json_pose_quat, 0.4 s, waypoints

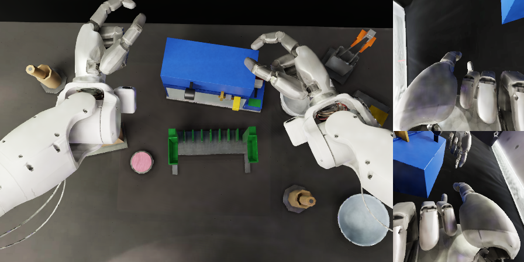R 555 -80 213, 29 94 -17, -83 33 45, 30, tips -52 -68 200, -50 -106 199, -29 -70 100, -9 -76 95, 8 -85 85. L 618 136 240, 62 -78 11, 75 53 -39, 29, tips -46 78 194, -44 115 194, -23 78 97, -4 79 91, 17 85 83. Camera 302 11 866, 16 1 -99, 4 -100 -1
{"right": {"position": [0.555, -0.080, 0.213], "rotation": [0.411, -0.298, 0.706, 0.494], "gripper": 0.030, "thumb": [-0.052, -0.068, 0.200], "index": [-0.050, -0.106, 0.199], "middle": [-0.029, -0.070, 0.100], "ring": [-0.009, -0.076, 0.095], "little": [0.008, -0.085, 0.085]}, "left": {"position": [0.618, 0.136, 0.240], "rotation": [0.593, 0.164, 0.645, -0.454], "gripper": 0.029, "thumb": [-0.046, 0.078, 0.194], "index": [-0.044, 0.115, 0.194], "middle": [-0.023, 0.078, 0.097], "ring": [-0.004, 0.079, 0.091], "little": [0.017, 0.085, 0.083]}}

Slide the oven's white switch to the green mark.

{"right": {"position": [0.527, -0.131, 0.193], "rotation": [0.249, -0.470, 0.777, 0.337], "gripper": 0.031}, "left": {"gripper": 0.031}}
